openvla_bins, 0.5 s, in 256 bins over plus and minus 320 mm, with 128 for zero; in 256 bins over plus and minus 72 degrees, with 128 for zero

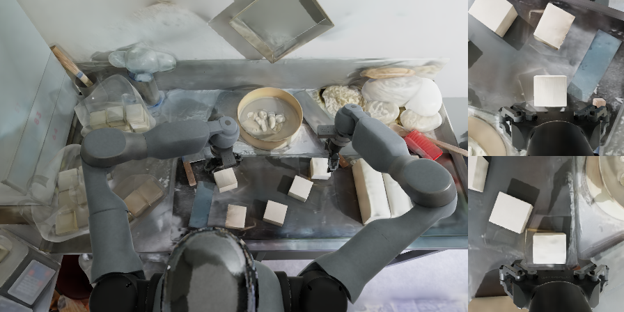R 374 21 1248, 0 46 89, 5 -89 45, 102. L -39 59 1219, 0 45 89, -94 30 -15, 102. Camera 1236, 0 -45 -89

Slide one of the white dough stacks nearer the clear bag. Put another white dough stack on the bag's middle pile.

126 139 148 128 128 128 255 129 142 149 128 128 128 255
